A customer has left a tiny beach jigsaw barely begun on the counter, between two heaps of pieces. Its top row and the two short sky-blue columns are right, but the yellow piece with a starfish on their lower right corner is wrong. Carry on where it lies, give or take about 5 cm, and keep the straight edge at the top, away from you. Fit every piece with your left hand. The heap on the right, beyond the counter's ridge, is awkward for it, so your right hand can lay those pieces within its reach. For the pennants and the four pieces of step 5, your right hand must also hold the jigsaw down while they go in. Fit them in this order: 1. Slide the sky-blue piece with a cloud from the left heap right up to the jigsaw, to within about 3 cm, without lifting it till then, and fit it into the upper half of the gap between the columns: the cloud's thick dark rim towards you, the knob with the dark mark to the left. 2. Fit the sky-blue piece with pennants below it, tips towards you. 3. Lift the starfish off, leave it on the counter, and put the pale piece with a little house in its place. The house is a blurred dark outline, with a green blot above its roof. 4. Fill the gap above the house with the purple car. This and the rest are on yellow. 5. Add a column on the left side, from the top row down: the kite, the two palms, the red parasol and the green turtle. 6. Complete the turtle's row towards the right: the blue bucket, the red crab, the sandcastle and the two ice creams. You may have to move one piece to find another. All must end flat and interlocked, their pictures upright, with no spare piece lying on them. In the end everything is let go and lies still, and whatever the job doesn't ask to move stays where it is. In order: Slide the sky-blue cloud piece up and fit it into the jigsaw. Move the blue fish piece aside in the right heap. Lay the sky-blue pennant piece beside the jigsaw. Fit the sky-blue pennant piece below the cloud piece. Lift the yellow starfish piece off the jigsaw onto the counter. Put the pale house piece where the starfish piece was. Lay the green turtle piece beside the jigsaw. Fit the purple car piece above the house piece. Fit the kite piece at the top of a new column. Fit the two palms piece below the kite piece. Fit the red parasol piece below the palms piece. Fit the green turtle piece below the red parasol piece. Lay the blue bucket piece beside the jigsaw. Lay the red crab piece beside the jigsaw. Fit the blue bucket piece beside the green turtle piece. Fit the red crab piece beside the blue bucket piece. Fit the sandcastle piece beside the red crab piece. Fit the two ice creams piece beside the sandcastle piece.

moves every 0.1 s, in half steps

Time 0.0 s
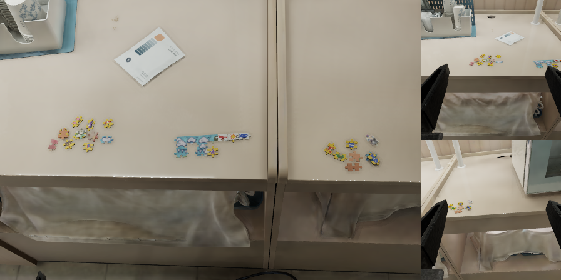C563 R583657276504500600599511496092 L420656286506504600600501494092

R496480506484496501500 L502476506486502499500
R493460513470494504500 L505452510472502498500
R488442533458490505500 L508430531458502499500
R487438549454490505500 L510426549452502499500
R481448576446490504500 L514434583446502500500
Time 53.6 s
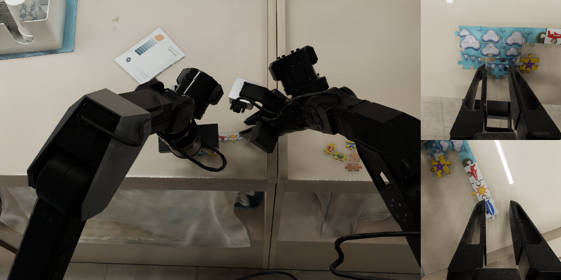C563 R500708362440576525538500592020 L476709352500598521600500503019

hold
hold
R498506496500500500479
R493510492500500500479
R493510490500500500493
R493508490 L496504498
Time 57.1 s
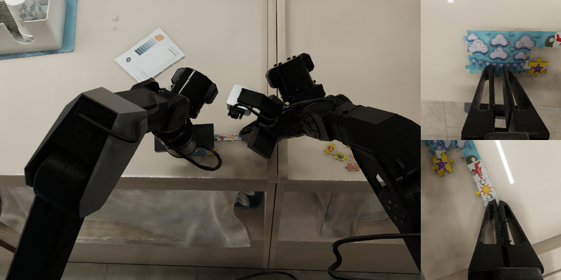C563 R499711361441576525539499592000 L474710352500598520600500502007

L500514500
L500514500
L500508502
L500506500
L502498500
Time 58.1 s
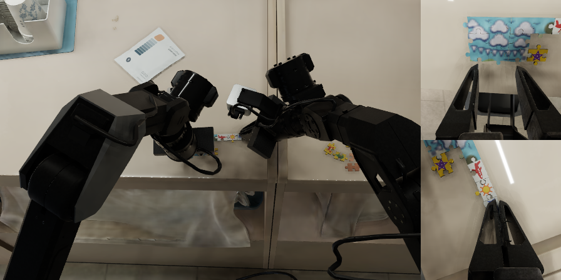C563 R499711361441576525539500592000 L474708350500598520600500502033

L506494498
L504498498
L504498498
L504498500
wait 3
R498494504
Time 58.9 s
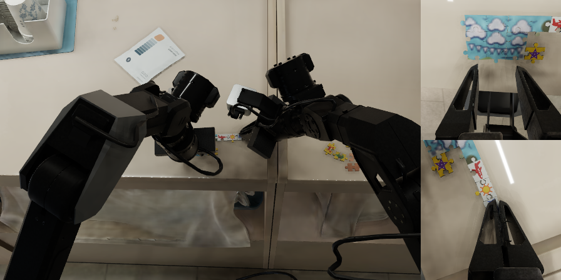C563 R499711361441577525539500592000 L475707349500598520600500502033

R497488508502500502500
R495484512506500504500
R495482514506500504500
R495472512502500502500 L504496502496520500484
R497462512500500500500 L510492505494538502484
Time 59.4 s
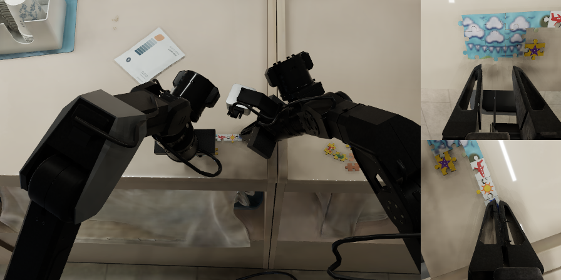C563 R499711360442578524539501592000 L475707349500598519600501496027

R518450505502500502520 L515490511494554502491
R544446495506500504520 L515496513492564503500
R577450480506500504513 L515500513492576501500
R601456479506502504500 L515502517492586499500
R590472475504504504500 L513502517496588496500
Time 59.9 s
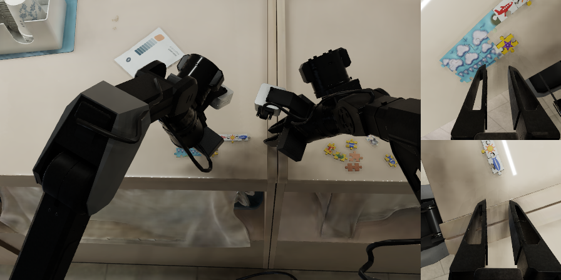C563 R513702354442578523538501593018 L480705351509599510569501428018

R569480477504504504500 L513504517498586494500
R535486489506500504500 L511502513500578494500
R510486501506500504500 L509502511501570492500
R501486512506500504500 L507502510501558492500
R499484512506500502500 L505502510502550494500
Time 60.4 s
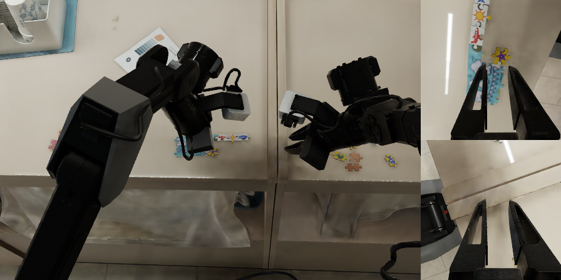C563 R520703350442578523538502592018 L484705354519598502509500400018

R499484514506500502500 L506512504500526496500
R499482514506500504500 L506522498
R499486512 L506522494
R499490508 L507520491
R500496504 L508514493
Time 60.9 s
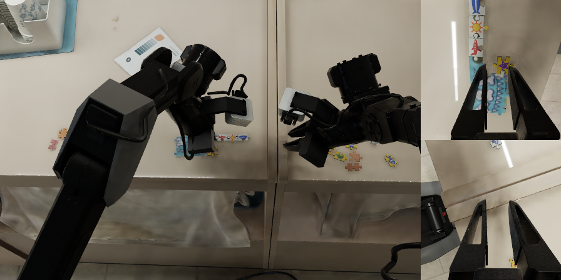C563 R519701351441577524538500593018 L485708354520598501502501400018

L504508496
L502504498
L500502498
L500504498
hold
L504506494
L507512489
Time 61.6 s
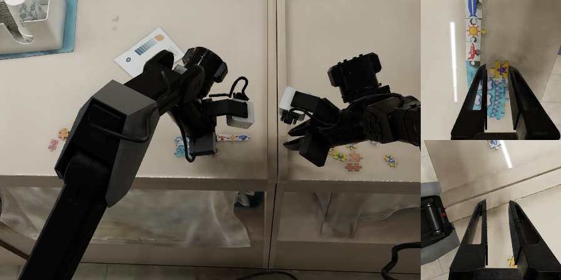C563 R520701352441577524538500592018 L486710353520598501502500400018

L507512489
L506508494
L502506498
L500508498
L500508500
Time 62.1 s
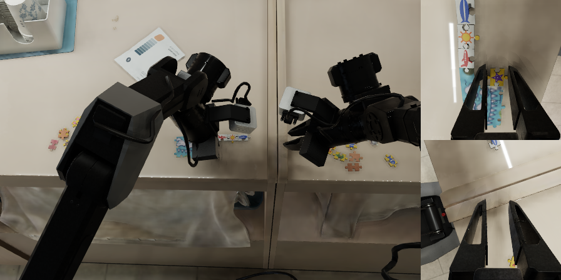C563 R520701352441577524538500592018 L487712352520598501502500400018

L500506498
L500506498500502500491
L500506498500502500491
L500506496
L498506496
L498506496
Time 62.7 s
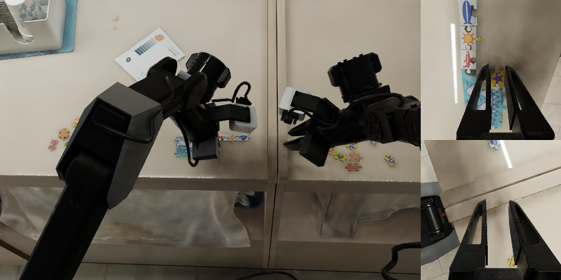C563 R520701352441577524538500592018 L487712353521598502502501400013

L500506496
L500506496498500502506
L498504496
L502500500
L504496502
L504492502
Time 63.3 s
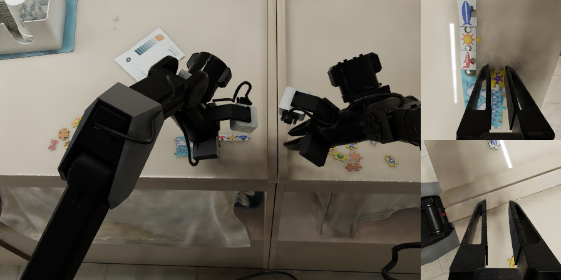C563 R520701352441577524538500592018 L487712352520598501502501400013

L502488504
L502480504
L500474504
L502476506
L503480510
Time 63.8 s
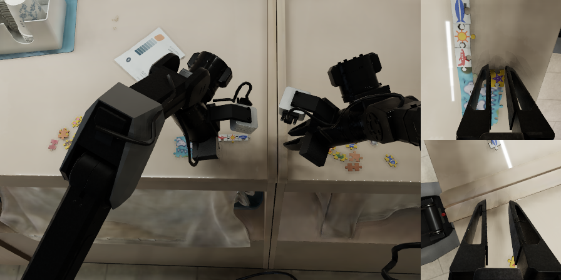C563 R520701352441577524538500592018 L487711351519598498502498400013

L503482510
L503482508
L503482508
L503482510
L503488508
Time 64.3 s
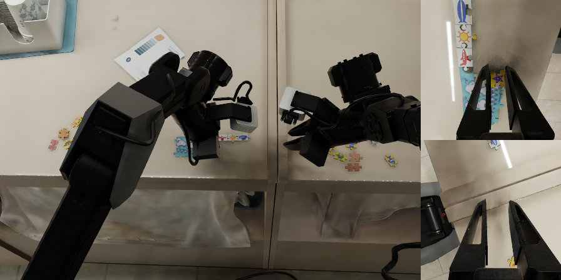C563 R520701352441577524538500592018 L487710352519598499502498400013

L502490506
L500494502
L500496502
hold
hold
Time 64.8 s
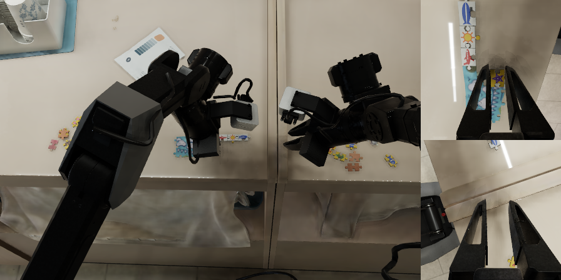C563 R520701352441577524538500592018 L487709352520598500501500400013

hold
L478496506500488500500
L459492513500474500500
L421488518500454500500
L397490519502442500500
L386494504500440502500
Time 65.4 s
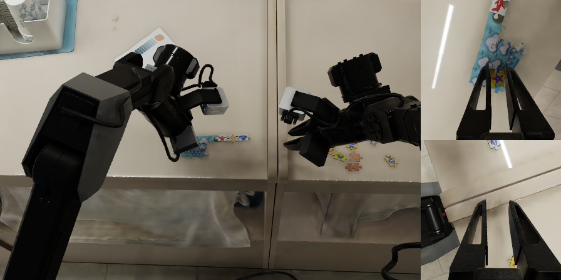C563 R520701352441577524538500592018 L475707355520598506530500404013

L387498492500440500500
L409500483498452500500
L426500479498464500500
L455510489500480500500
L472522496500494502500
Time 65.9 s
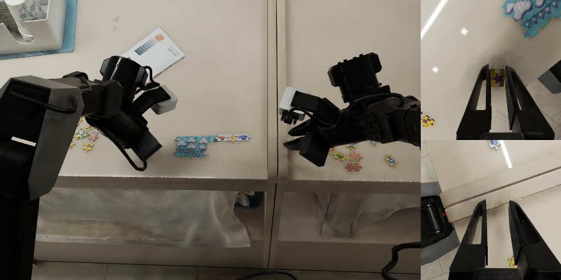C563 R520701352441577524538500592018 L455708353516598513562500422013

L480526499
L482526499
L488524497
L492520499
L496512498
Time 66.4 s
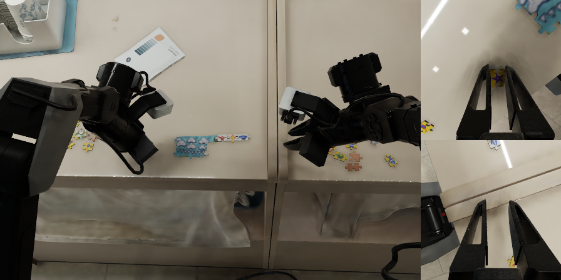C563 R520701352441577524538500592018 L453711353516598513563500422013

L496508498
L496506500500500500514
L496506500500500500506
L496506498
L496506498
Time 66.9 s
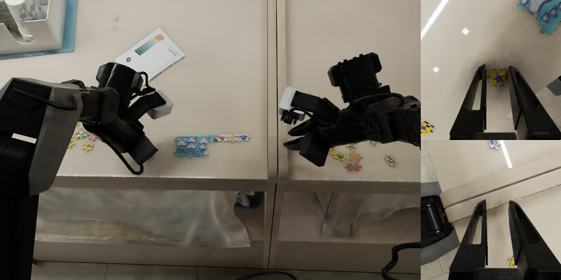C563 R520701352441577524538500592018 L453712354516598513563500422019

L498496500
L500488502
L500480502
L502474502
L502478504
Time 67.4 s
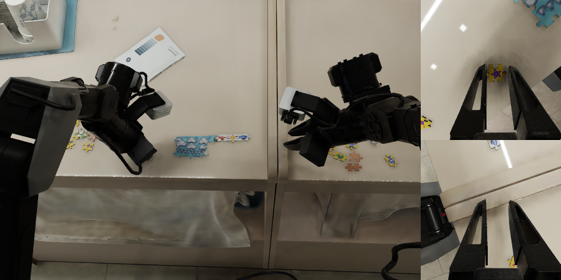C563 R520701352441577524538500592018 L453710352515598511563499422019

L502484506
L500492504
L500494504
L500494504
L502494504
L502494502
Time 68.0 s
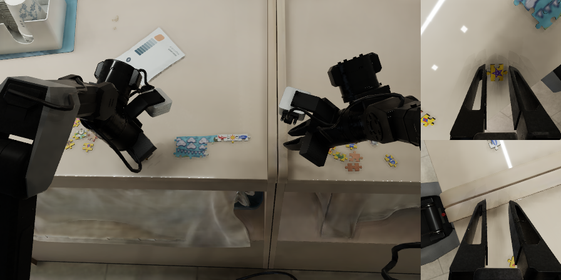C563 R520701352441577524538500592018 L453709353516598512563499422019

L500496502
hold
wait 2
L488492507502518504507
L479486514505538510507
L467488520505552512500
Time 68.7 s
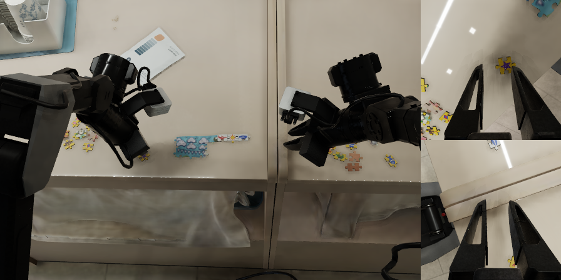C563 R520701352441577524538500592018 L450706355514598512545504411025

L462492523505560514500
L450500526505572516500
L446506524503582518500
L444506524499582518500
L443506522499584516500
